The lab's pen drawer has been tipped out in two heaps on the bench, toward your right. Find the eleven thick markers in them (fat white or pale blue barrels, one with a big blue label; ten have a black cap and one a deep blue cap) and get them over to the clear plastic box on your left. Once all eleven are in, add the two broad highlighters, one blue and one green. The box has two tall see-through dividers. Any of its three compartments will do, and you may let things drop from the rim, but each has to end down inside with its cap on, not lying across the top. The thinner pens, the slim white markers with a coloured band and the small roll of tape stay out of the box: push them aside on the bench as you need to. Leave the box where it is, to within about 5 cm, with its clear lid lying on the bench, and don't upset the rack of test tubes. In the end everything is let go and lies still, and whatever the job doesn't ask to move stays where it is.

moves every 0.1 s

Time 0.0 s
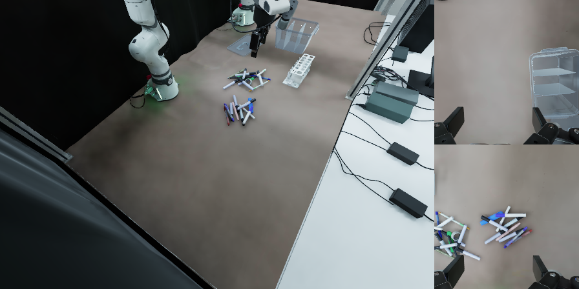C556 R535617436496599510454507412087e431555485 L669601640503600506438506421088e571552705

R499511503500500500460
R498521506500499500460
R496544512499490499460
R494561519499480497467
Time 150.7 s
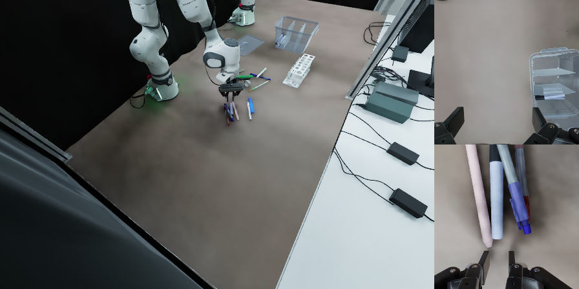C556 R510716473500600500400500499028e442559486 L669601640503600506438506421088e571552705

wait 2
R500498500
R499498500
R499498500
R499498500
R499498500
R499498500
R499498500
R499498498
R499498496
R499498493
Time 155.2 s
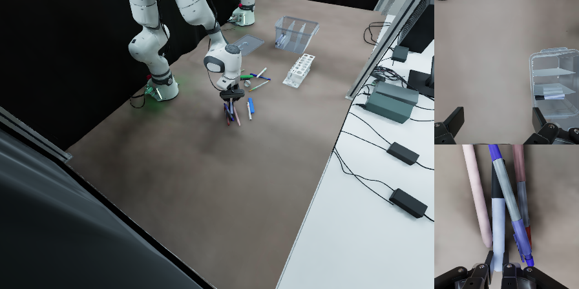C556 R510716463499600506400500499015e442559482 L669601640503600506438506421088e571552705

R498471501519499501490
R497465502523499501490
R497462504525500500490
R498464507523500500490
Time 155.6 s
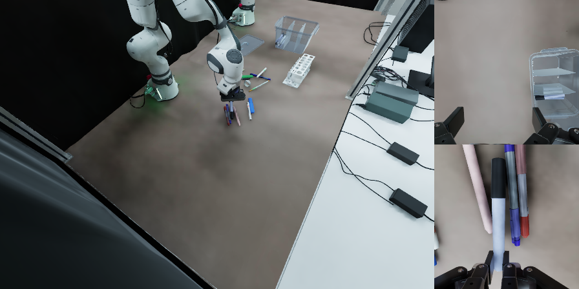C556 R510707465498595531400499498015e439558479 L669601640503600506438506421088e571552705

R498466509521500500490
R497468513515500500490
R497469516510500500490
R496466515505500500490
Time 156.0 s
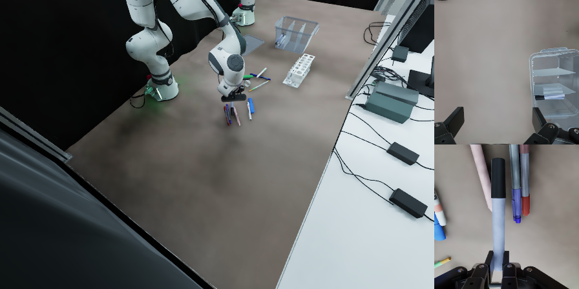C556 R511699469498588548400499498015e436558478 L669601640503600506438506421088e571552705

R495461514
R494468508
R493477503
R492487500497502501490
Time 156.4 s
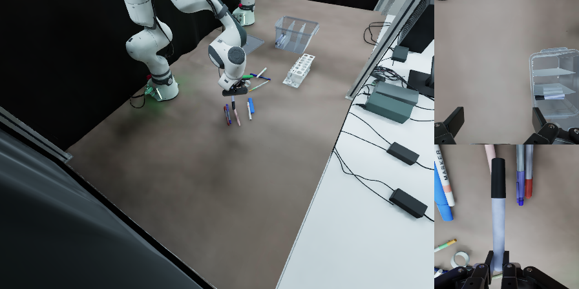C556 R512692472499587549400501496015e433556482 L669601640503600506438506421088e571552705

R491494499498503502490
R491498500498503502490
R492499499
R495499498
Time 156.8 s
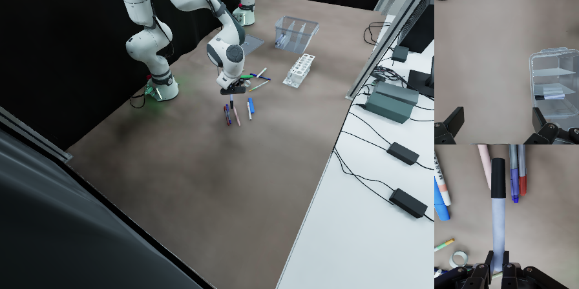C556 R510691472499587549400499498015e431555483 L669601640503600506438506421088e571552705

R498499497
R500500497
R500501497
R500502497
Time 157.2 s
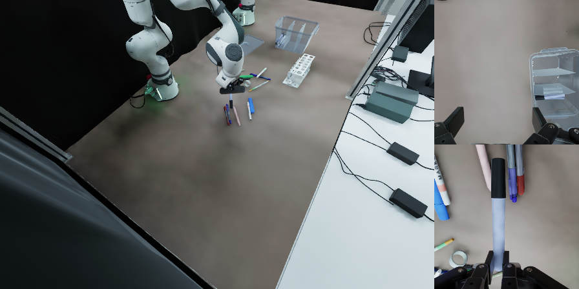C556 R510690472499587548400499499015e430554484 L669601640503600506438506421088e571552705

R500502497
R500502498
R500502498
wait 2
R503493503500498499490
R505485507500496498490
R514469521499491494490
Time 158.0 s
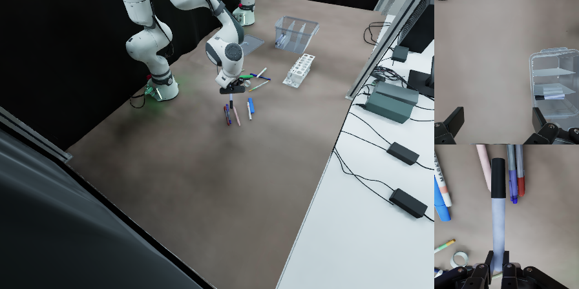C556 R510689472500588548400500499015e429554485 L669601640503600506438506421088e571552705

R523454535499486490490
R534443552498480485490
R541438564498476482490
R546444574499472478490
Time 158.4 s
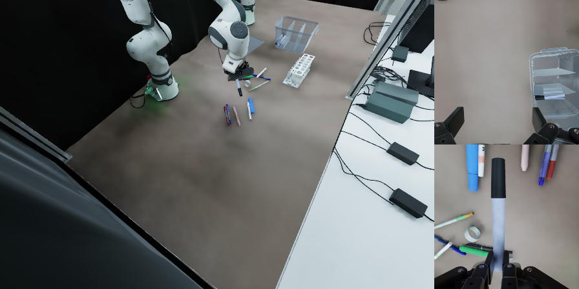C556 R519676484502590543403512479015e424552493 L669601640503600506438506421088e571552705

R549452579499469476490
R552465580499466475490
R555475580498465474490
R557484581497463473490
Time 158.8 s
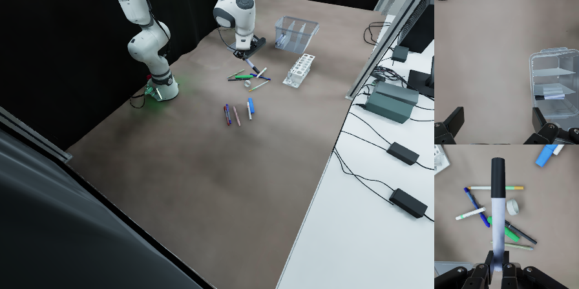C556 R532665506510592539422531446015e420551499 L669601640503600506438506421088e571552705

R559489582496461473490
R561495584495460473490
R564500585494459474490
R565504584493458474490
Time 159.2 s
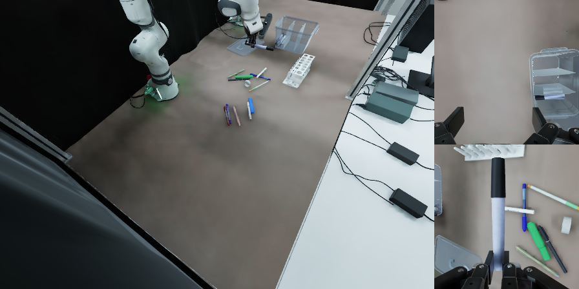C556 R547662529522591535461541418015e425552501 L669601640503600506438506421088e571552705

R566506582490457475490
R566507582489457476490
R567507583488458477490
R567507584487459478490
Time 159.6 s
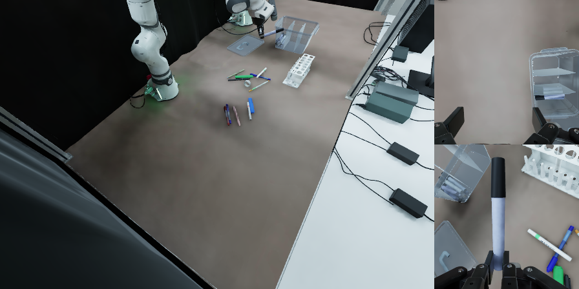C556 R562661552531590532509530405015e439557500 L669601640503600506438506421088e571552705

R568508585487461479490
R568509584487463480490
R569510582486464481490
R569511581485467483490
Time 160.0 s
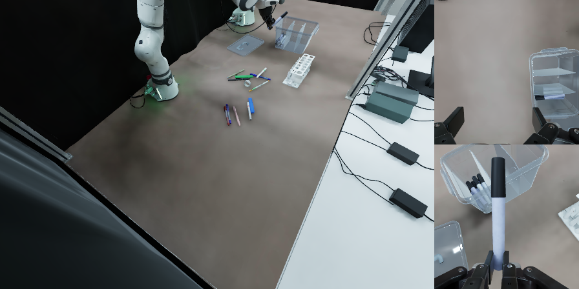C556 R577661576538587530549508413015e455566505 L669601640503600506438506421088e571552705

R570511581485469484490
R569519581486472486490
R568526580486475487490
R563535570489482491490
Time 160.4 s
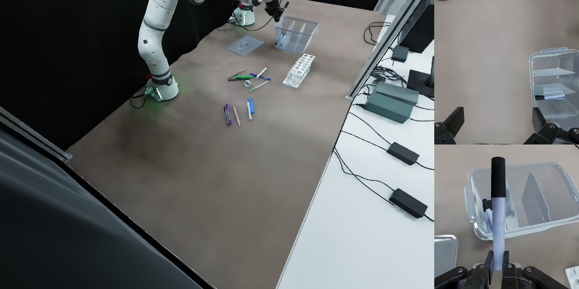C556 R593662599544585529571487431015e469581515 L669601640503600506438506421088e571552705

R558542562492487494490
R547539544495493496490
R538532530497496498490
R527522515
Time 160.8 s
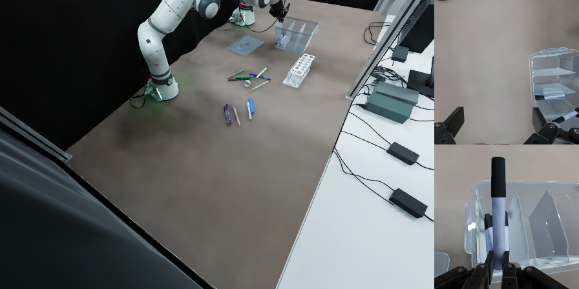C556 R603671612544585529576482437015e477599526 L669601640503600506438506421088e571552705

R519513506
R513509501
R508508500
R505510501
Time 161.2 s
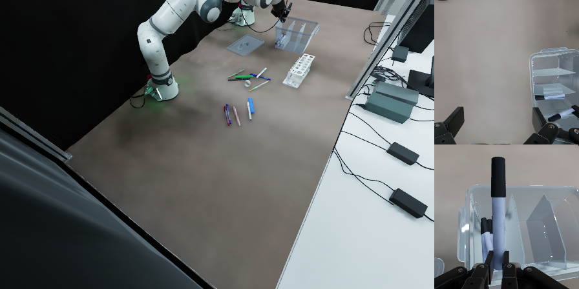C556 R606671613545585529575481437015e478604528 L669601640503600506438506421088e571552705

R504512501
R505510502
R506505502
R506499501
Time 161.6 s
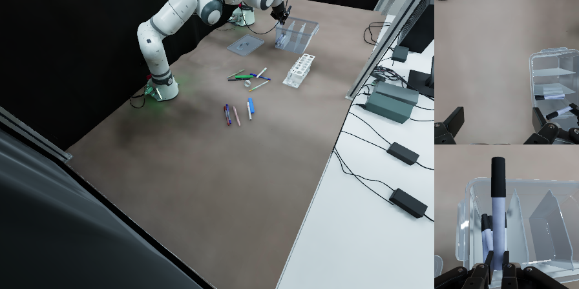C556 R606675613544585528576481438015e479607528 L669601640503600506438506421088e571552705

R504495500
R502494500
R500495500
R498498500
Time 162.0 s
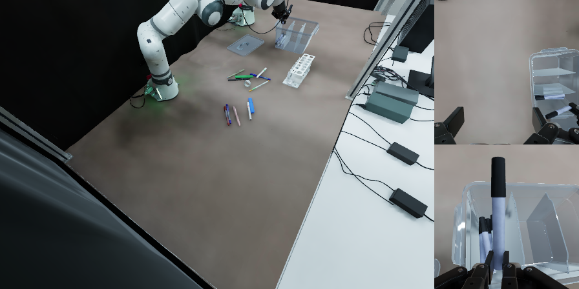C556 R607673613545585528576480438015e479608529 L669601640503600506438506421088e571552705

R498500500
R498501499
R498501499
R498501499
R498501499
R498501499
R498501499
R498501499
R498500499
hold
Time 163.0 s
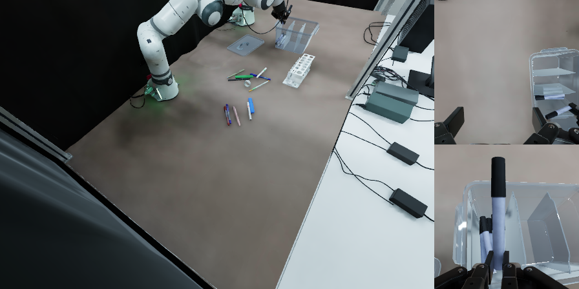C556 R607674613544585528576480438015e479608529 L669601640503600506438506421088e571552705

R499498499
R499498499
R499498499
R499498499500500500526
R500498499500500500526
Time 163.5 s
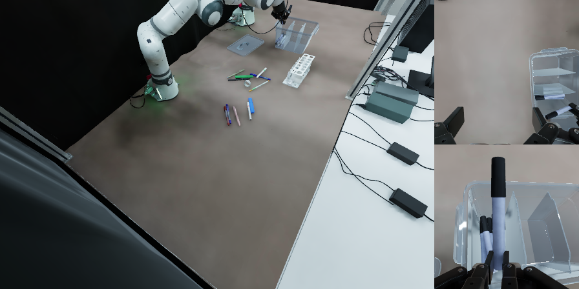C556 R607674613544585528576480438020e479607529 L669601640503600506438506421088e571552705

R495496489500500500526
R491495480500501500515
R481491457503507503500
R470488438505514508500
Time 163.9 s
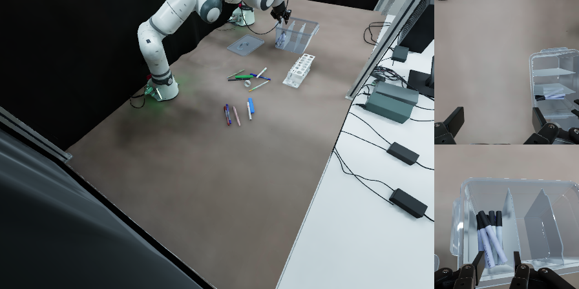C556 R606672608545585528574481436041e478600525 L669601640503600506438506421088e571552705

R459486421508523513500
R449485412510529517500
R443488410513535520500
R441492411514540521500
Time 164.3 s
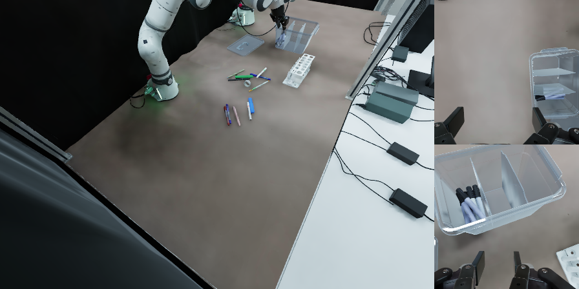C556 R596669582540589523554497416041e470581512 L669601640503600506438506421088e571552705

R442498413514544522500
R444502416514547522500
R448504418512549521500
R452502420511551521500
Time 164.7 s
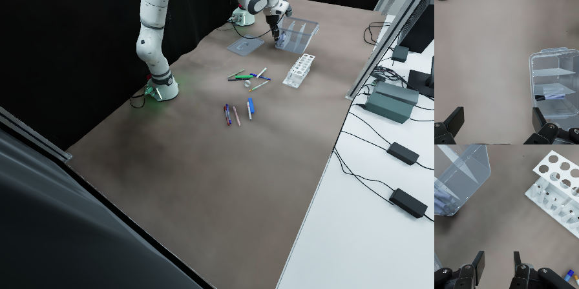C556 R581670554530594517509515401041e458568504 L669601640503600506438506421088e571552705

R454501423510552519500
R457499426510552518500
R458498427508553517500
R459498427507553516500
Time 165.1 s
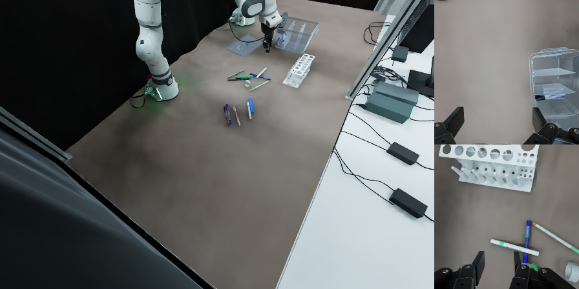C556 R568672528519598509455517412041e448561500 L669601640503600506438506421088e571552705

R459498426506553514500
R460498426505553513500
R460503426504551511500
R461506426503549510500
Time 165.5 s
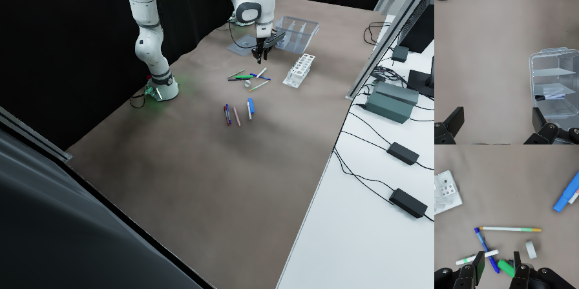C556 R555674502508600503415509448041e441557496 L669601640503600506438506421088e571552705

R463517428501545509500
R465526430500541508500
R472535440500532505500
R478541449499525504500
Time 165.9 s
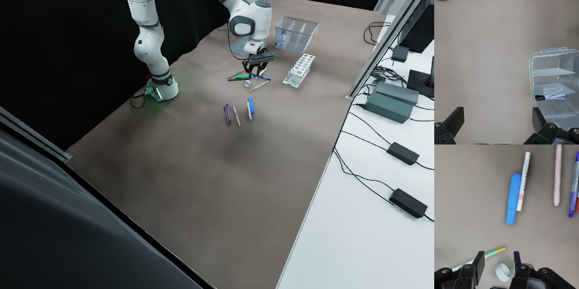C556 R541683479500600501401500486041e439557493 L669601640503600506438506421088e571552705

R491536466499515501500
R501530479499509500500
R510519491499504499500
R515510497499502498500
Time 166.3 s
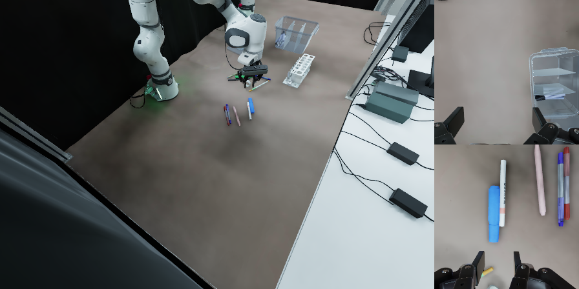C556 R536691472498600501400498495041e441557491 L669601640503600506438506421088e571552705

R517504499
R516501500
R516501500
R515501500
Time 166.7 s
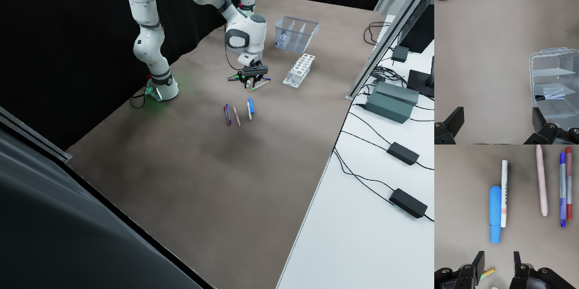C556 R537691472499600500400499495041e441558491 L669601640503600506438506421088e571552705

R514502500
R512502500
R510502501
R507502501
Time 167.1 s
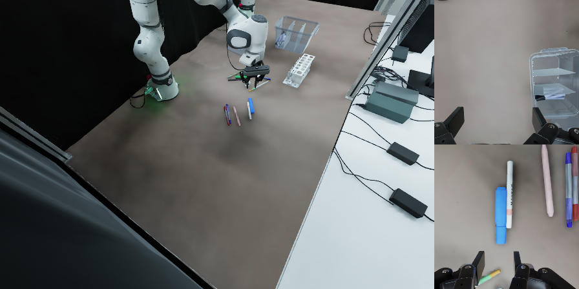C556 R539692472500600500400500496041e443558491 L669601640503600506438506421088e571552705

R503501501
hold
R498498499
R497498499
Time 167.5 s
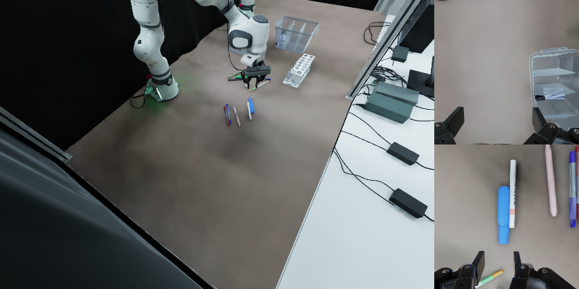C556 R540692472500600500400500496041e445559490 L669601640503600506438506421088e571552705

R497498499
R497498499
R497498499
R497498499
R497498499
R497498499
R498516499
R499534499500501501500
R500552499
R503565498
R504563499
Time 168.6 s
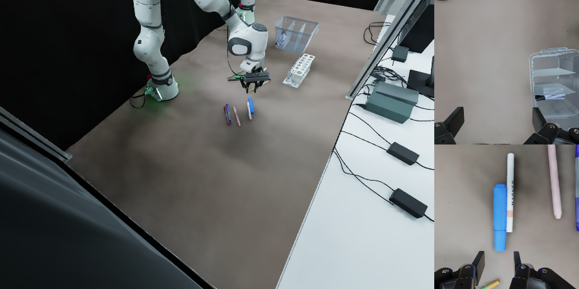C556 R539703472499600500400499496041e450562490 L669601640503600506438506421088e571552705

R504555499
R503539500
R503526500
R505514500
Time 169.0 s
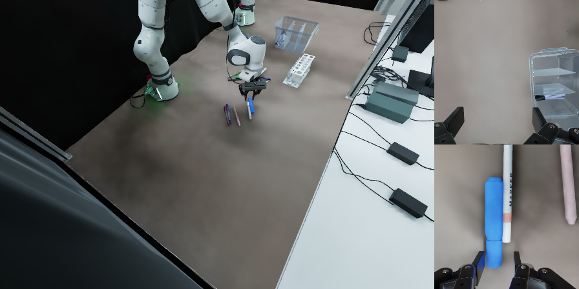C556 R538715472498600499400498496041e457567489 L669601640503600506438506421088e571552705

R506508500
R506505500
R506505501
R505505501
R505505501
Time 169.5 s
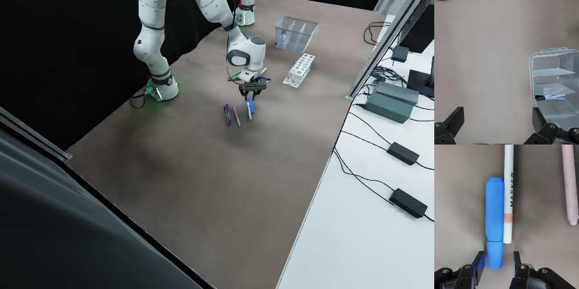C556 R539715472498600499400498496041e458567489 L669601640503600506438506421088e571552705

R504505501
R503505501
R503504501
R502502501
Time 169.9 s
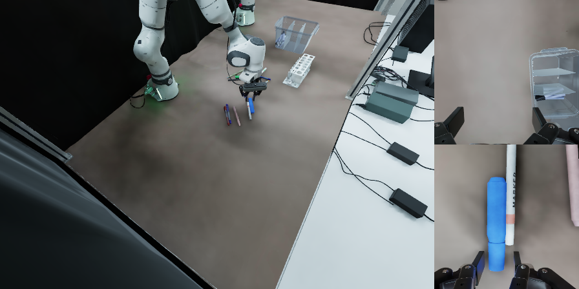C556 R539716472499600499400499496041e458568489 L669601640503600506438506421088e571552705

R502501501
hold
hold
hold
